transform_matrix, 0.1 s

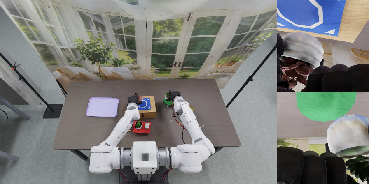R 584 -247 163, 30 60 -74, -90 44 0, 55, tips -4 -105 202, 3 -180 198, -2 -123 118, 10 -123 107, 24 -120 99. L 537 42 197, 39 -55 -74, 82 58 0, 55, tips -36 105 201, -31 174 200, -28 122 116, -12 121 111, 6 120 103. Camera -180 16 1365, 57 1 -82, -1 -100 -2
right matrix: -0.330 -0.896 0.296 0.584 -0.666 0.444 0.600 -0.247 -0.669 0.001 -0.743 0.163; gripper: 0.055; thumb: -0.004 -0.105 0.202; index: 0.003 -0.180 0.198; middle: -0.002 -0.123 0.118; ring: 0.010 -0.123 0.107; little: 0.024 -0.120 0.099
left matrix: -0.426 0.818 0.387 0.537 0.607 0.576 -0.548 0.042 -0.671 0.001 -0.741 0.197; gripper: 0.055; thumb: -0.036 0.105 0.201; index: -0.031 0.174 0.200; middle: -0.028 0.122 0.116; ring: -0.012 0.121 0.111; little: 0.006 0.120 0.103

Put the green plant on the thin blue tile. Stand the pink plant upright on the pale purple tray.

right matrix: -0.311 -0.911 0.270 0.571 -0.673 0.412 0.614 -0.182 -0.671 0.009 -0.741 0.171; gripper: 0.040
left matrix: -0.486 0.753 0.443 0.552 0.560 0.658 -0.504 0.107 -0.671 0.003 -0.741 0.196; gripper: 0.041
